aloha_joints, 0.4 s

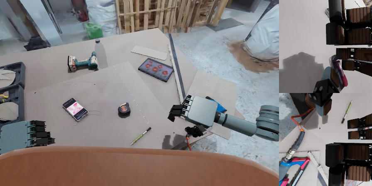R joints 151 -34 -5 103 -144 -21 17, 325 -198 143, 2 -2 -100, -77 -64 0, 58, tips -74 -68 112, -85 -135 118, -63 -149 116, -14 -81 61, 5 -92 52. L joints -123 -22 -133 -72 -34 -96 27, 234 407 63, 20 -2 -98, 62 -77 15, 13, tips -68 82 99, -72 116 108, -42 105 95, -12 82 61, 8 92 53. Torso joints 229. Base. Camera 60 -2 687, 61 0 -79, 3 -100 3
[-2.153, -0.389, -2.326, -1.259, -0.602, -1.679, 0.463, 0.09, -0.068, 0.082, 0.099, -0.072, 0.116, 0.108, -0.042, 0.105, 0.095, -0.012, 0.082, 0.061, 0.008, 0.092, 0.053, 2.629, -0.601, -0.092, 1.791, -2.514, -0.367, 0.291, 0.40, -0.074, -0.068, 0.112, -0.085, -0.135, 0.118, -0.063, -0.149, 0.116, -0.014, -0.081, 0.061, 0.005, -0.092, 0.052, 0.229, 0.000, 0.000, 0.000]

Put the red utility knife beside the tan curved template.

[-2.084, -0.436, -2.351, -1.307, -0.637, -1.698, 0.573, 0.07, -0.068, 0.082, 0.099, -0.072, 0.115, 0.108, -0.042, 0.104, 0.095, -0.012, 0.082, 0.061, 0.008, 0.091, 0.053, 2.629, -0.601, -0.092, 1.791, -2.514, -0.367, 0.291, 0.41, -0.074, -0.068, 0.112, -0.085, -0.134, 0.118, -0.063, -0.149, 0.116, -0.014, -0.082, 0.062, 0.005, -0.092, 0.053, 0.229, 0.000, 0.000, 0.000]
